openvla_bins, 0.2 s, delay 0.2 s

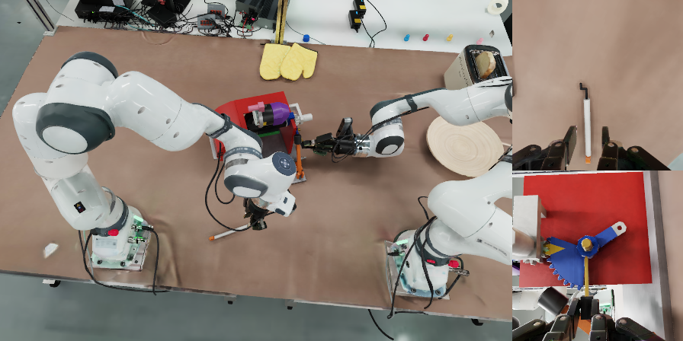R 192 -96 1177, -100 0 -1, -1 43 90, 13. L -25 169 1046, -28 53 80, 37 83 -42, 28. Camera 1110, 1 -44 -90

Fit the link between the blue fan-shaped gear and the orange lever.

128 126 130 125 127 127 0 126 131 133 129 128 128 84
